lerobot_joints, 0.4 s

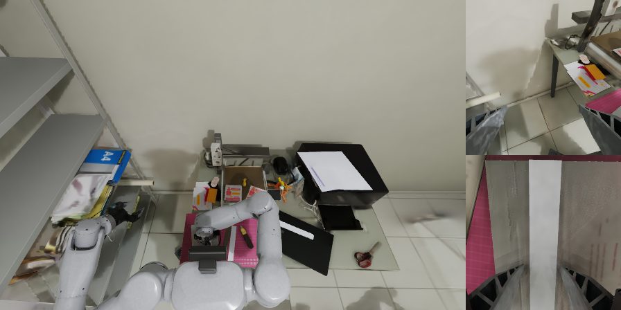R joints -5 -83 -30 -100 -12 -2 61, 263 50 17, 0 -1 -100, -16 99 -1, 40. L joints 152 -36 -159 -120 -55 42 -37, 350 400 269, 74 -29 -61, -37 -93 0, 83. Camera -77 -55 1219, 63 -3 -78, -1 -100 2
{"right_j1.pos": -5.1, "right_j2.pos": -83.0, "right_j3.pos": -30.0, "right_j4.pos": -99.9, "right_j5.pos": -12.0, "right_j6.pos": -1.8, "right_j7.pos": 61.1, "right_grip.pos": 48, "left_j1.pos": 152.3, "left_j2.pos": -36.2, "left_j3.pos": -159.2, "left_j4.pos": -120.0, "left_j5.pos": -55.2, "left_j6.pos": 41.9, "left_j7.pos": -36.5, "left_grip.pos": 100}

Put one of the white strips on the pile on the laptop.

{"right_j1.pos": -5.4, "right_j2.pos": -83.2, "right_j3.pos": -30.2, "right_j4.pos": -99.7, "right_j5.pos": -12.2, "right_j6.pos": -1.6, "right_j7.pos": 60.9, "right_grip.pos": 28, "left_j1.pos": 152.3, "left_j2.pos": -36.2, "left_j3.pos": -159.2, "left_j4.pos": -120.0, "left_j5.pos": -55.2, "left_j6.pos": 41.9, "left_j7.pos": -36.5, "left_grip.pos": 100}
